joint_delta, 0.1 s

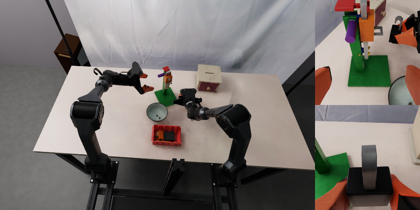R joints 34 111 -46 41 -34 -23, 426 -115 101, 86 11 -50, 12 -99 -2, 44. L joints -5 106 -73 -71 56 105, 425 100 215, 34 -79 -50, -92 -40 1, 90. Camera -193 48 943, 54 0 -84, 2 -100 2

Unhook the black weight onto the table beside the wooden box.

R478548533494431553456 L500500500500500500499
